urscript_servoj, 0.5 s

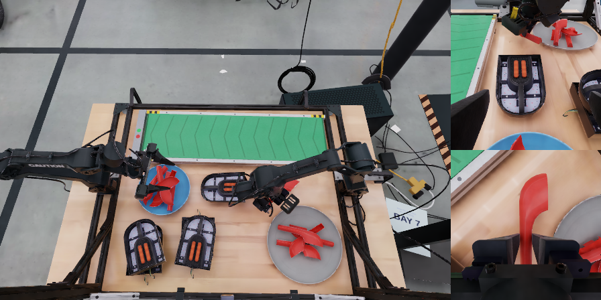R joints 9 114 80 -76 3 -38, -32 -178 67, 12 -29 -95, -69 -71 14, 18. L joints 3 32 21 -12 8 2, -12 191 189, -9 -92 -38, -100 9 2, 79. Camera -299 3 1034, 41 1 -91, 1 -100 0
servoj([0.1529, 1.9875, 1.3958, -1.3223, 0.0541, -0.6581]) # right
rq_move(198) # right
servoj([0.0514, 0.5601, 0.3711, -0.2047, 0.1344, 0.0436]) # left
rq_move(3) # left

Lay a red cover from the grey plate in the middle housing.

servoj([0.1615, 1.9964, 1.4413, -1.3479, 0.0744, -0.7293]) # right
rq_move(212) # right
rq_move(0) # left
